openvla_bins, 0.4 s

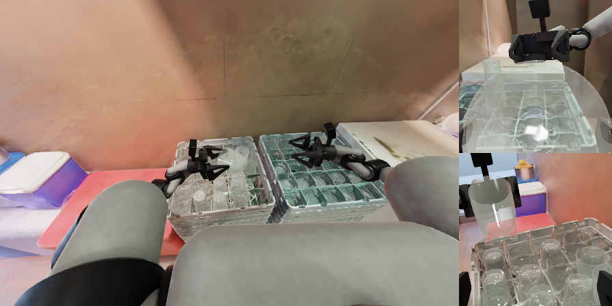R 239 -16 541, -98 -12 13, 18 -64 75, 80. L -16 21 529, 97 -22 -7, 11 72 -69, 74. Base. Camera 1410, 0 -70 -71

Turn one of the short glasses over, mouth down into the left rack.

91 134 125 136 93 134 229 128 123 120 130 152 104 95 128 128 128
